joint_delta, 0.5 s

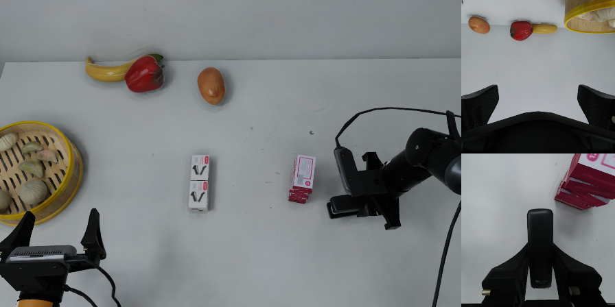R joints 5 98 -50 19 49 -109, 265 -218 51, -6 25 -97, 98 18 -1, 33. L joints 2 -3 0 -3 17 -1, 183 300 196, 98 4 -20, -5 100 -3, 100. Camera 3 2 830, 43 4 -90, 3 -100 -3

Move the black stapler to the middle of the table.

R668431552503485595494
